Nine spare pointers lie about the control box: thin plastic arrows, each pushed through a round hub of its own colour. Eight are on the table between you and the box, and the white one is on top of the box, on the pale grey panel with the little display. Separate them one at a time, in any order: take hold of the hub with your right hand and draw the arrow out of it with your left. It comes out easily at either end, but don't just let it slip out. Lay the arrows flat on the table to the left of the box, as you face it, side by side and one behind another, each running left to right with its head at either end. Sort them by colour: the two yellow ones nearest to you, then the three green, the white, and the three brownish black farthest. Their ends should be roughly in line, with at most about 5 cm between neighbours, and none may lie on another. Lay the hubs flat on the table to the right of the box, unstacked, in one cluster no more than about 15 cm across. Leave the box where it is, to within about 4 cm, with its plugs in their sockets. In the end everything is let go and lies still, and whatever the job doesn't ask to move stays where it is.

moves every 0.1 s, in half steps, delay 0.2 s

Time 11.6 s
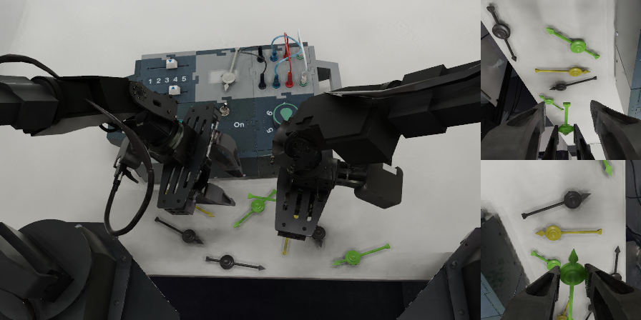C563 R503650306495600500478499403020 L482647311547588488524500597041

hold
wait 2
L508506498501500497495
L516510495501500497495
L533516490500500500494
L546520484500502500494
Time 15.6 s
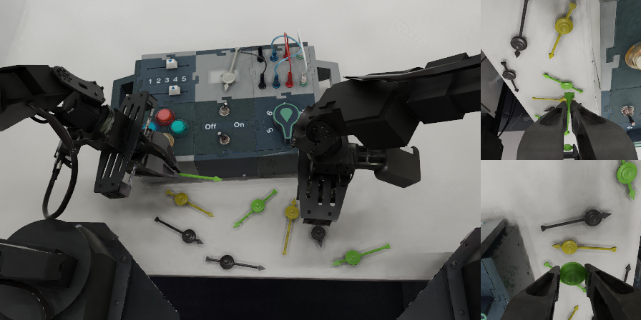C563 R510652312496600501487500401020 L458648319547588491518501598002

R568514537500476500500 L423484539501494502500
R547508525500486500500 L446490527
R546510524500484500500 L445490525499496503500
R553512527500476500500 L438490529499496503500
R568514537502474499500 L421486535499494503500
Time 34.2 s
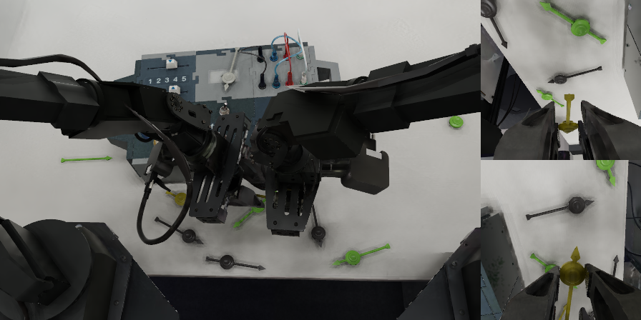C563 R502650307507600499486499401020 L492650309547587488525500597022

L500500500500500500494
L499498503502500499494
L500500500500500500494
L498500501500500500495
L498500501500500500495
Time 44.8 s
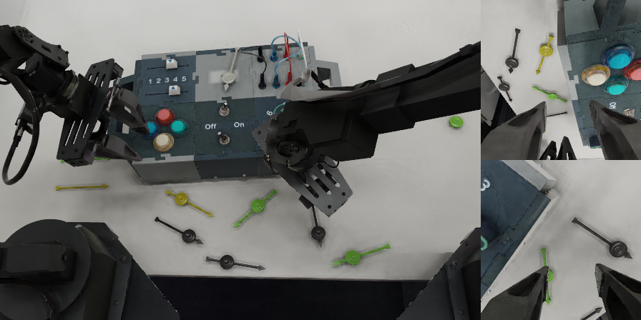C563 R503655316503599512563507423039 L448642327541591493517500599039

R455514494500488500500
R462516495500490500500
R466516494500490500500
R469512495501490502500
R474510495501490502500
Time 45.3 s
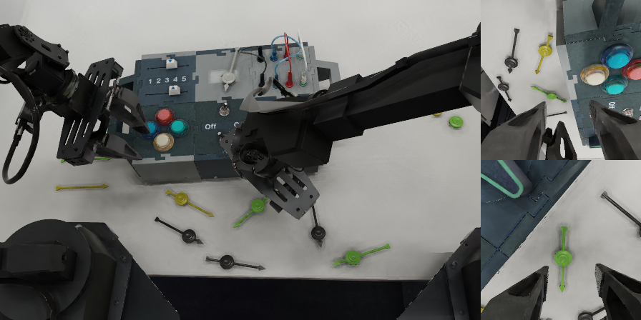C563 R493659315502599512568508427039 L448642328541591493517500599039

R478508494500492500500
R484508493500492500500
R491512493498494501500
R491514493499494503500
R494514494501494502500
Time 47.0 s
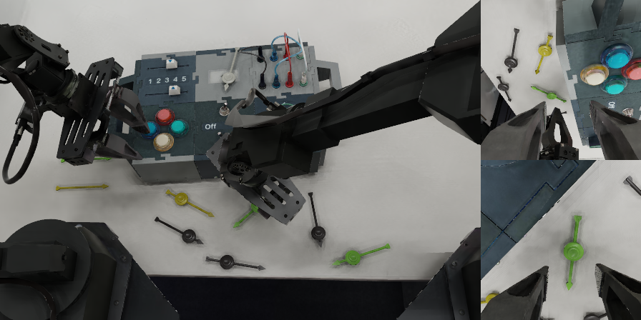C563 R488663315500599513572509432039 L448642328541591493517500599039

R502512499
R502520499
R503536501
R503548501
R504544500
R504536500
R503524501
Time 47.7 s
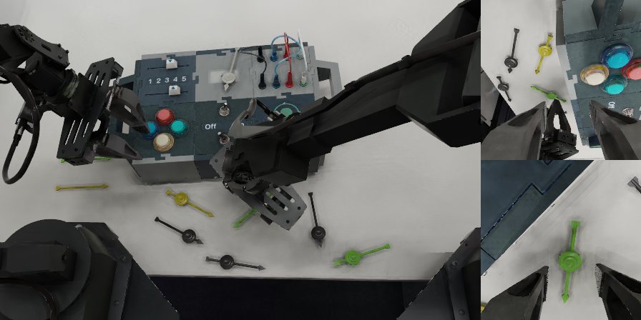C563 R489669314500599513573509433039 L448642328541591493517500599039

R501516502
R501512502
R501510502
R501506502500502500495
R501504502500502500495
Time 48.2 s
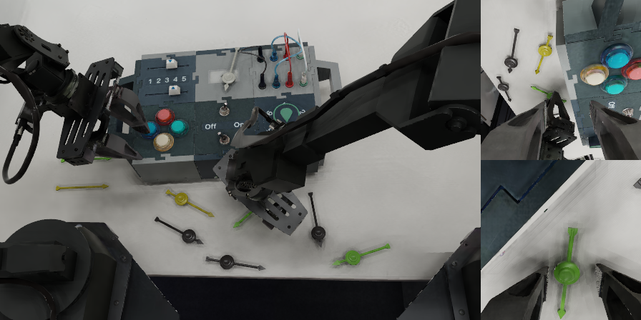C563 R490674314500599513574509433039 L448642328541591493517500599039

R501504502498502501494
R502502503498502501494
R501502502500502500494
R499500503500502500494
R502502503500502500494
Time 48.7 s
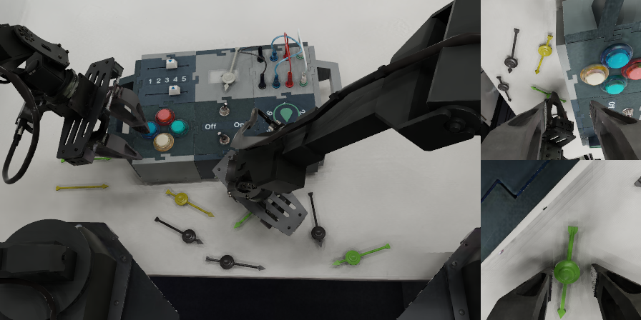C563 R489675314500599512574508433031 L448642328541591493517500599039

R502502503500504500494
R500500504500504500494
R500500504500504500494
R499500503500502500494
R499500503500502500494
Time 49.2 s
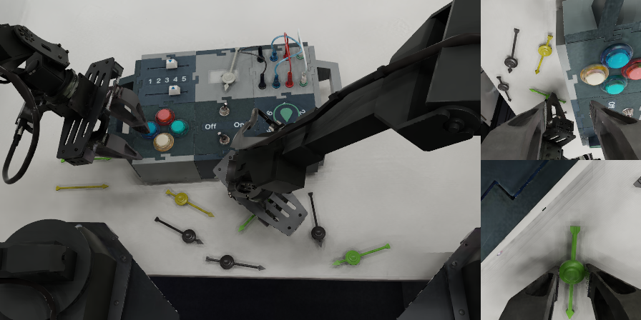C563 R490675314500599512574508433021 L448642328541591493517500599039

R499500503500502500495
R499500503500500500507
R496486505
R494474506
R496456500499506503500
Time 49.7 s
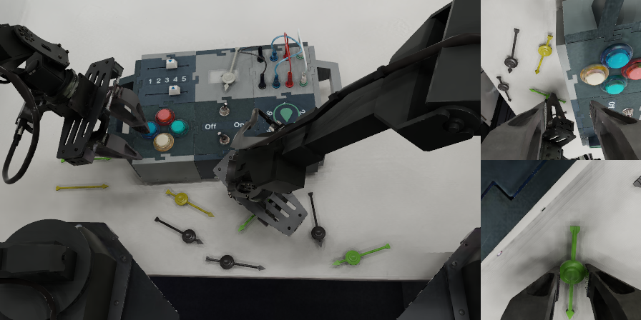C563 R490675314500599512574508433020 L448642328541591493517500599039

R496440498499512505500
R497444495498524508500
R502454492497534506500
R506462490497540506500
R506462490497542506500
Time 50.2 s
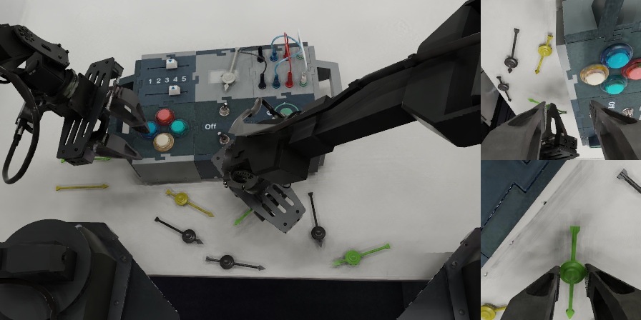C563 R489668313500599511568508427020 L448642328541591493517500599039

R505462488496542509500 L508502493500502500500
R505464485496540509500 L518502487
R505466485498538508500 L541504471498504497500
R508468486497538506500 L559508454497504495500
R505476488499526505500 L550506459497504495500
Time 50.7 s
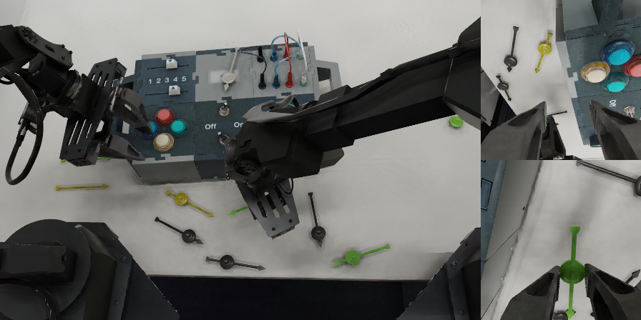C563 R490660311498600508537509408020 L450642327541591493518500598039

R505478488499522505500 L550508459497504495500
R504478486499522505500 L556510458497504495500
R505478485499524505500 L563510454499504494500
R504482486499516503500 L546508464
R504482486499514503500 L538508470498502497500
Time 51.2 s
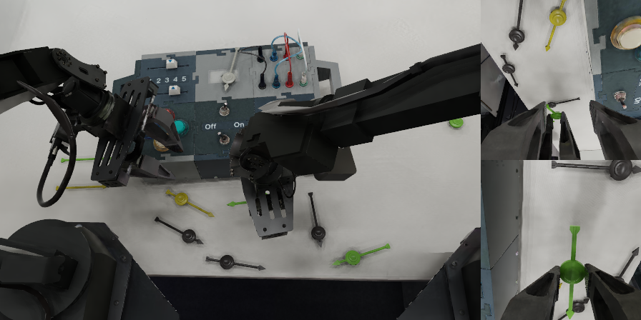C563 R491656310496600508514509401020 L462643319544589491521500598039

R502484487500514504500 L534510475
R502484487500514504500 L534510475
R504486486499512503500 L529510478496502498500
R503488489499510503500 L521510481
R501488490501508502500 L516510484
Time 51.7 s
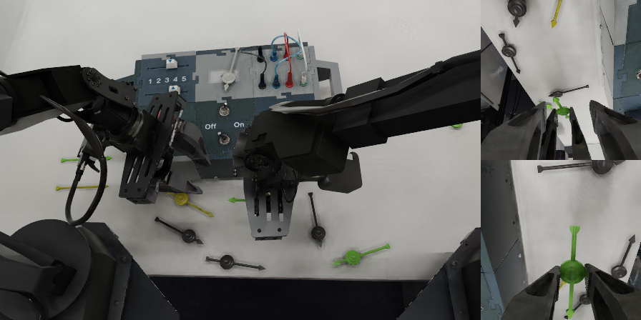C563 R492653309494599508500508400020 L471644314547588490523498597039

R501492490 L508510486
R503492489501504502500 L507508489
R503488489499508503500 L508510486
R503486489499512503500 L508510486496502500500
R503486489500514504500 L511510487
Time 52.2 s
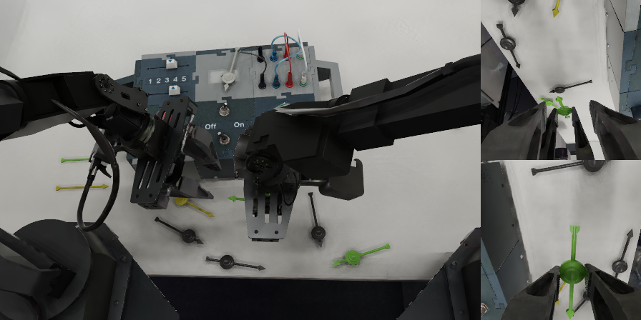C563 R492652308494599509493509401020 L475644312548587490524498597039

R502488487499510503500 L507508489
R501492490 L504506491
R501494490 L500506496
R502496492 L497506495
R500496493 L498504497
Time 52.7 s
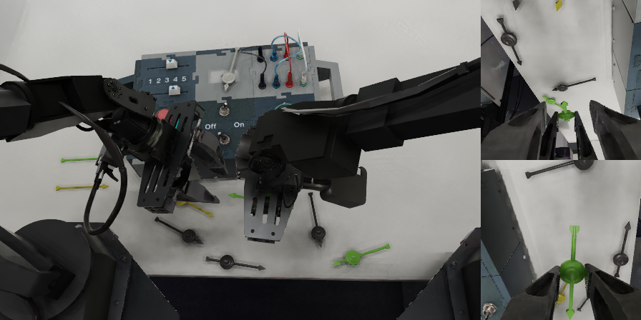C563 R492650308493599509485508402020 L476645311548587489525499597039

R500496493 L498504497
R501498495 L498504497
R500498496 L498502497
L498502497
L498502497
hold
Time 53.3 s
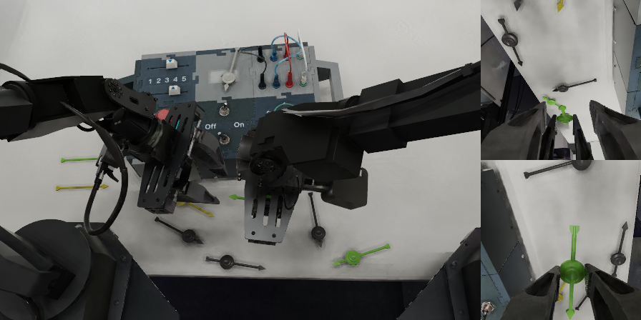C563 R492650307493599509485508401020 L476646311548587488524500597039

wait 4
L510504497500498500495
L517508493500494500495
L536514486500490500494
L550518482500486500494
L546514484500490500494
L536510490500496500494
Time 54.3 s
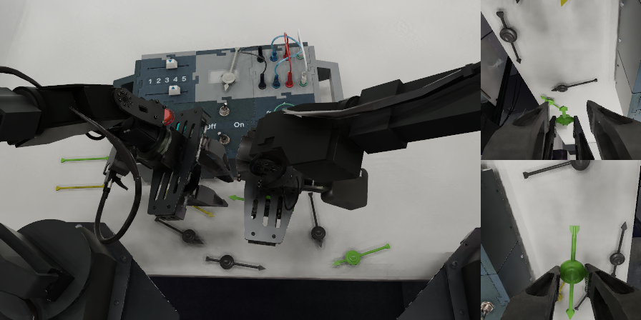C563 R492650307493599509485508401020 L480647309548587490520500598033

L520504498500496500494
L514498504502498499494
L509496504501500497494
L509494507501500497494
L507494508502500499494
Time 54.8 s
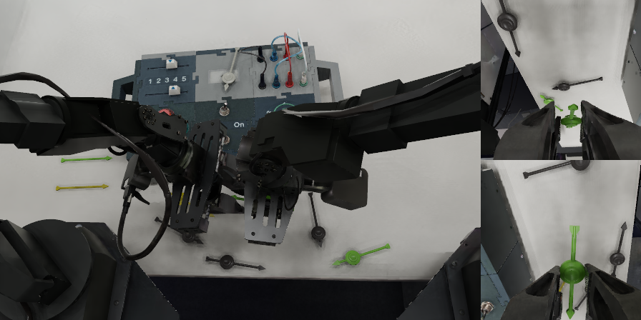C563 R492650307493599509485508401020 L485650307547588491517500599022

L506494506502500499494
L506496506502500499494
L505496504502500499494
L501498502502500499495
L500498500500500500495
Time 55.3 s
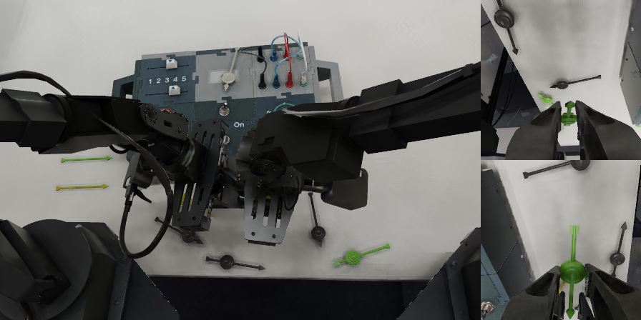C563 R492650307493599509485508401020 L486649307548587492517500599011

L500500500500500500495
hold
hold
hold
hold
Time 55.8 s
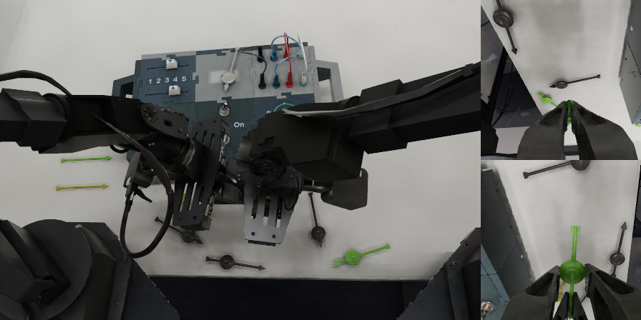C563 R492650307493599509485508401020 L486649307548587492517500599002

L489498502500500500507
L477496504
L456494508
L442494508
L434494506
L432496507
L424498512
L419498520
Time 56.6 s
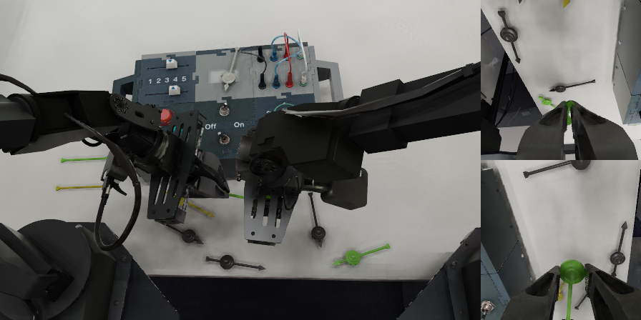C563 R492650307493599509485508401020 L478647309549587492517499598002

L430498518
R508502505 L434500518
R515504505 L432502522
R517504509 L424500533
R512502509 L444500526
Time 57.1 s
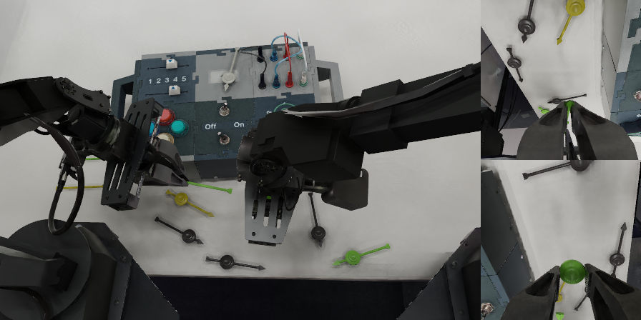C563 R493650306493599509485508401020 L462646314548587492517499598002

R526504517 L445500528498496497500
R541506522502498499500 L440500533498496497500
R551508528 L427500541498492497500
R540506521 L447500529498494497500
R546508524499498498500 L446500527498496497500
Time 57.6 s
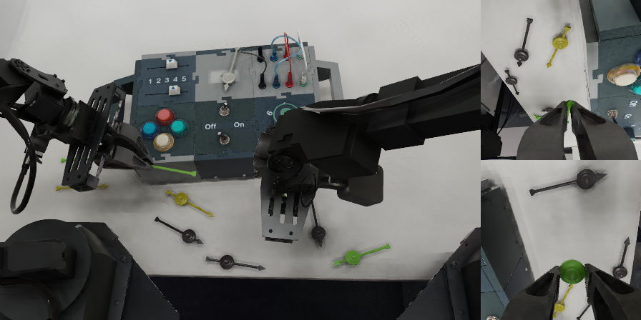C563 R498651308494599509487508401020 L448645322549587493515499599002

R558512528501496497500 L439500531498496497500
R571516535500498496500 L426500539498494497500
R554512524 L445500528498494497500
R554512524501498497500 L447500529498494497500
R560512527 L440500533
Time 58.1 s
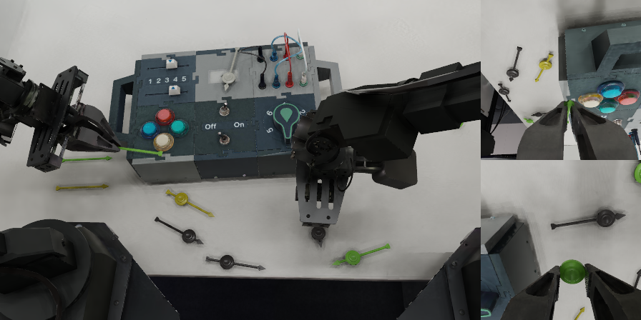C563 R510654313496600509489508401020 L435645329552585494511500599002

R571514535501498497500 L427498538498494497500
R555512526 L445498528498494497500
R556512525500498496500 L445500528
R562512526 L439504534501496497500
R577516531500498496500 L427504538500494496500
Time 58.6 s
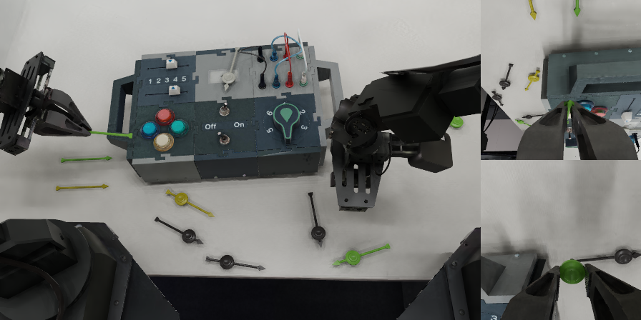C563 R522656319498600508491508401020 L423645337554584495508501600002

R556512525 L445502528501494497500
R557512522500498496500 L455516522501496497500
R565514524500496496500 L456530524501496497500
R578514530500496496500 L451540527501494497500
R556510520 L464528517
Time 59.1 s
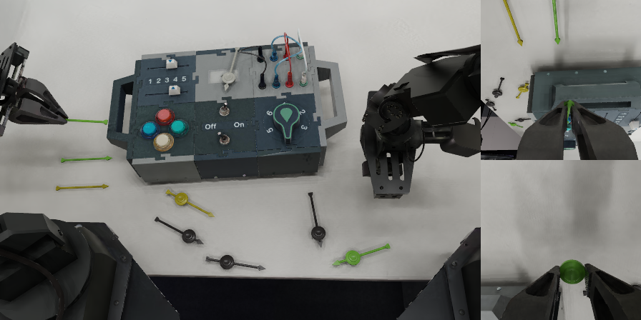C563 R535659324500600508495508400020 L412647344556583496505501600002

R555510519500500496500 L478542510501496497500
R562512522500496496500 L486560508501496497500
R578514530500498496500 L487576505501494497500
R558512519 L489550504502494499500
R559514517500500496500 L491546501502494499500
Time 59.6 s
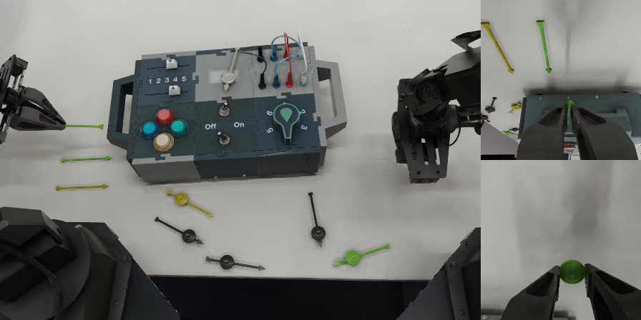C563 R548660330502600509498509400020 L407658347558582497503501600002

R565516520499496494500 L494554501501494497500
R581516527499496494500 L494564501501494497500
R555512519 L496542500
R554512524 L496522500
R556516528501496497500 L496512500
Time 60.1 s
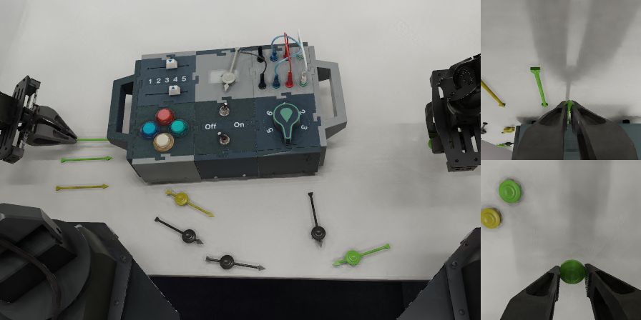C563 R562663334506599508500508400020 L406671347559581499500502600002

R565518531 L495512499
R551514523501500497500 L495508499
R536520518 L495506499
R527526514501498497500 L496502500
R523528515 L496502500
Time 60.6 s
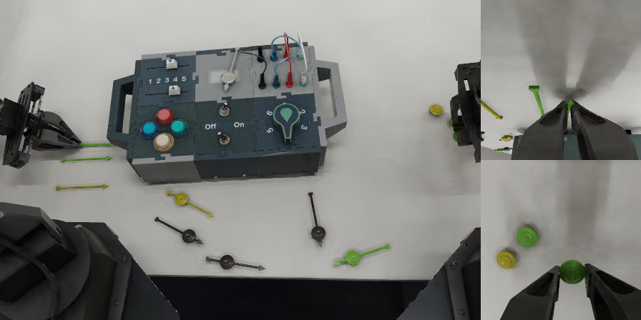C563 R573666339507599508502508400020 L406674347559580499499502600002

R520524514 L497502499
R518518510 L496502498
R513512511 L496504498
R508512509 L497502499
R506514506 L496504500
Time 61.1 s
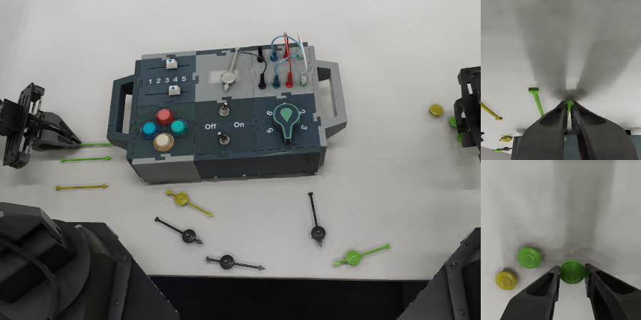C563 R576670340508599508504508400020 L406675347560580499499501600002

R506516506 L495504499
R506516506 L496504498
R506512506 L497502499
R506508506 L497502499
R506504506 L497502499
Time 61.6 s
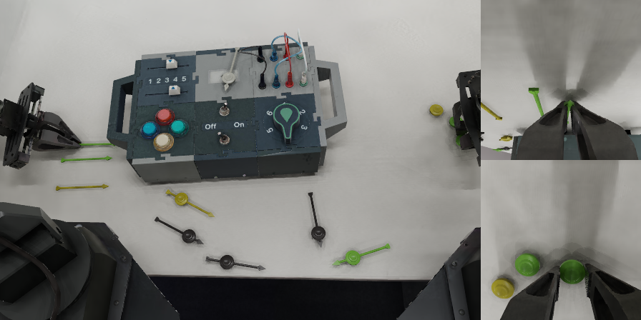C563 R577673340508599508504508400020 L406675347560580499499501600002

R505502504 L497502499
R506502506 L495502499
R504502507 L497502499
R504502502 L497502499
L497502499
L497502499
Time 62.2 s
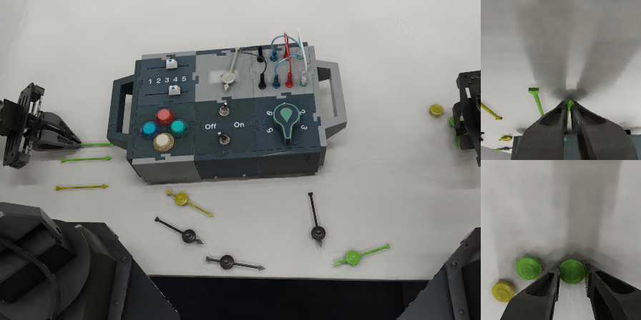C563 R577674341508599509504508400020 L406675347560580499499501600002

L497502499
L497502499
R500498500500498500514 L497500499501500502514
R498496501500500500513 L497496499501500502513
R500486500500500500508 L497482499501500502508
R500500500 L500500500500500500500
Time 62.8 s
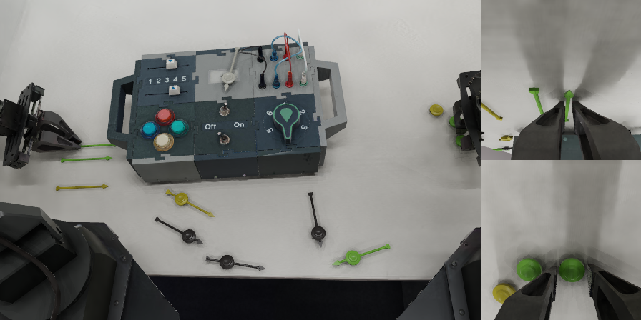C563 R577674341508599509503509400028 L406675347560580499500501600010

R500500500 L500500500
hold
hold
R500500496
R501488497 L501486497
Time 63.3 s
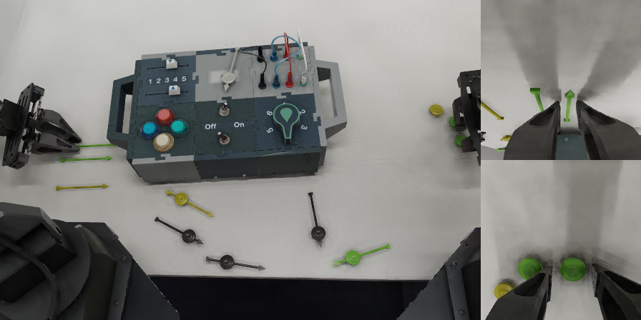C563 R577674341508599509503509400032 L406675347560580499500502600014

R500478496 L502472499
R486466492498500501507 L513448495499502503526
R474462483498502501508 L525428488501504506526
R469466479 L531432486501506506514
R452476473 L540436481501508509500
R439484464499500503500 L550438475501508509500
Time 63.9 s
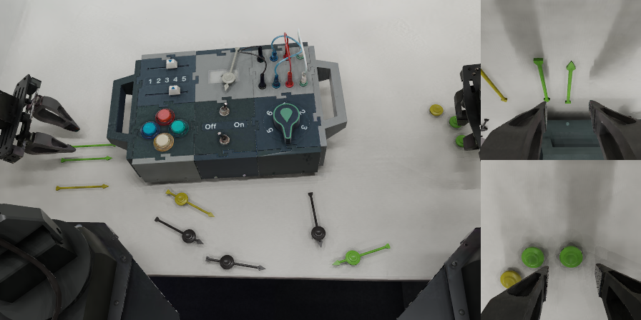C563 R576668340508599509501508400040 L408667346558581498501502600039

R432486459 L555434472502510511500
R447490469497496502500 L542450477501508509500
R446492467 L546456475501508509500
R442494460497500502500 L553454471502510511500
R430494456 L562450468502512511500
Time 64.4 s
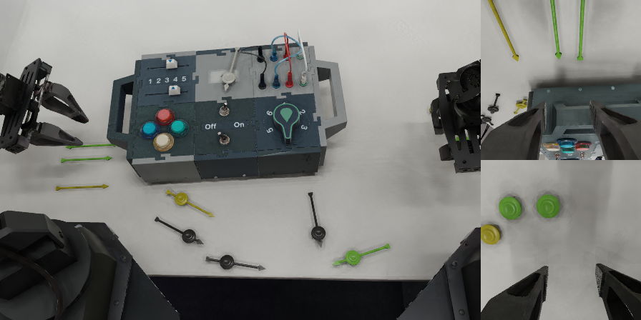C563 R564665334506599508501508400040 L417655342552585496507501600039

R446496464498498504500 L548462474501508509500
R445496463 L547468473500508507500
R441494458497502502500 L548470472501508509500
R428494452 L556468469501508509500
R450496462 L540478477501506506500
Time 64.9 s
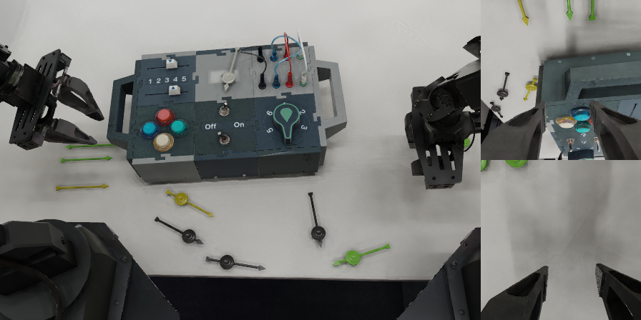C563 R551664327504600507498507400040 L428646338546589494513501599039

R450496467497496502500 L527488479500504504500
R441496467498500504500 L518492483499502503500
R424494461 L519490484499504503500
R444494472 L513494487
R445496477498498501500 L508498490
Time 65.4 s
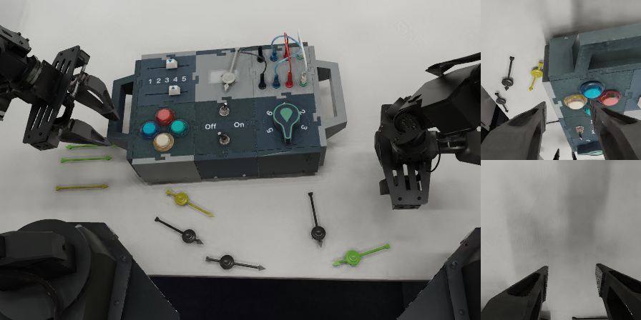C563 R538663320503600505497505400040 L435642334542591493516499599039

R437496477497502502500 L504502491
R423496471 L501500495
R443498478 L500500493
R442498481497498502500 L500502493
R433496484 L500500496
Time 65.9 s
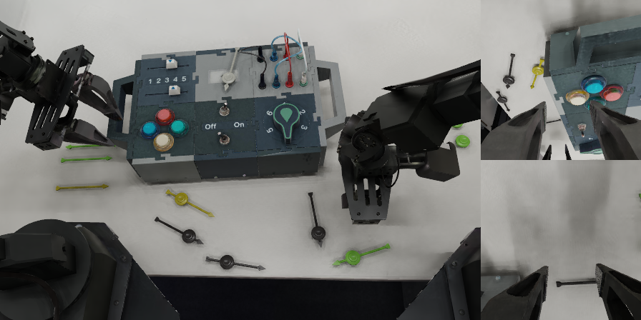C563 R526662315501600505496505400040 L436641334541591493518499598039

R419494481498500504500 L500500496
R441496483
R441496483
R431496485498500501500
R416494480497498502500
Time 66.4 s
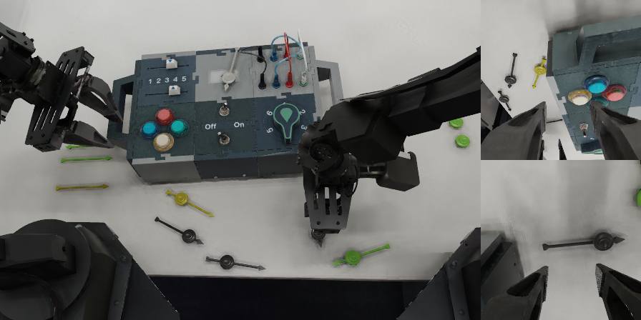C563 R511661312498600503496503400040 L436641333541591493518500598039

R440496484
R441496486
R431494485499500503500
R416492480498500504500
R439494483
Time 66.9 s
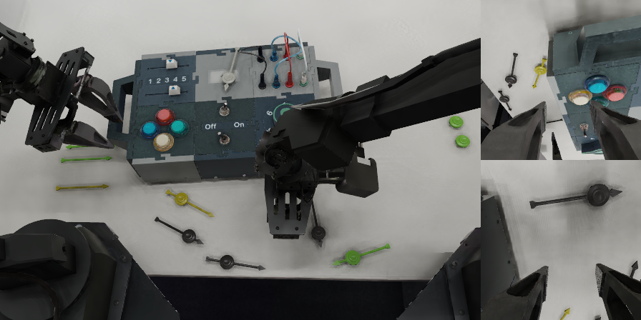C563 R497661310497600502495502400040 L436642333541591493518500598039

R440492484
R430492483499500503500
R416492480498500504500
R438492481
R438492481499500503500
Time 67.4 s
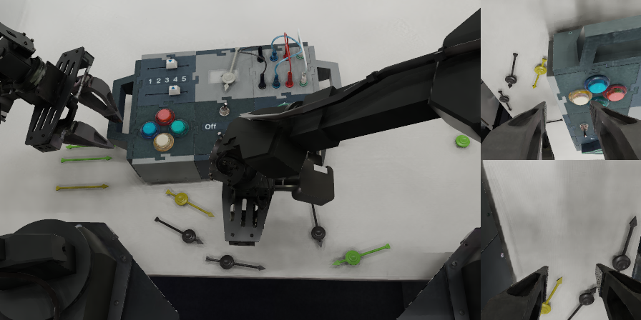C563 R483660307496600501494501400040 L436641333541591493518500598039

R432494482499500503500
R428492480499500505500
R440492482
R450496486
R455500487
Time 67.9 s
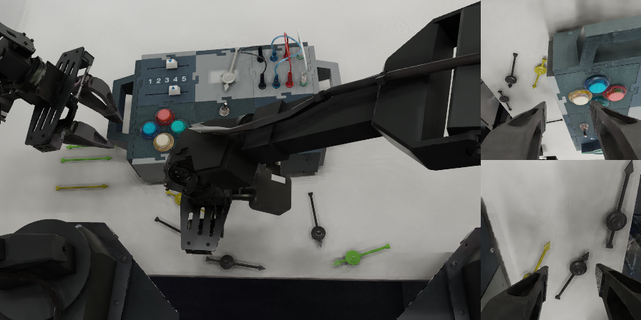C563 R469660305494600501493500400040 L436641333541591493518500598039

R461500486
R467498487
R471498487
R478494490
R483498491499498503500
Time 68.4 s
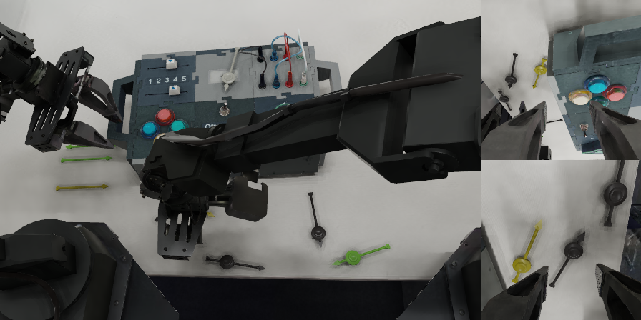C563 R462662303493600500492500400040 L436641333541591493518500598039

R489502490
R490504492499500505500
R489504493
R492502491
R499500491
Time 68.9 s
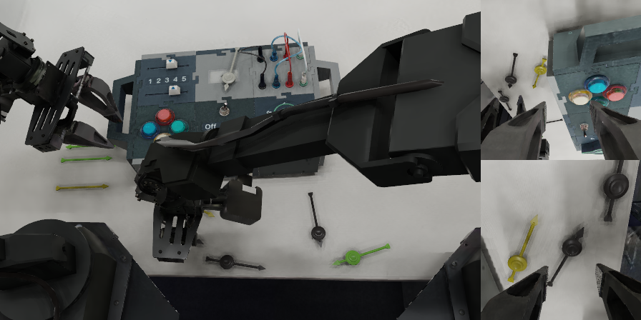C563 R461664303493600500492499400040 L436641333541591493518500598039

R500498493
R499496491
R498494492
R498494492
R499494494
R499494494
R500496496
R496494498
